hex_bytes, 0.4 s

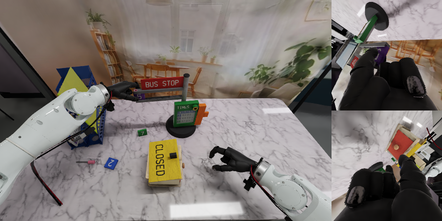R 194 579 250, -97 24 -3, -1 -17 -98, 37, tips 13 -113 201, 16 -163 199, -3 -121 122, 12 -123 89, 27 -118 103. L -130 445 506, 85 53 3, -6 3 100, 21, tips -10 124 214, -18 151 198, -22 118 121, -8 119 114, 8 117 107. Camera 704, 0 73 68, 100 0 0

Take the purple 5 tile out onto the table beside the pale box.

8008008008008008008FB80080080080080080080080080080080080080080080081A7FD7D980C8027FDFFF8518687C88277BF7D8800800800800800800800800800
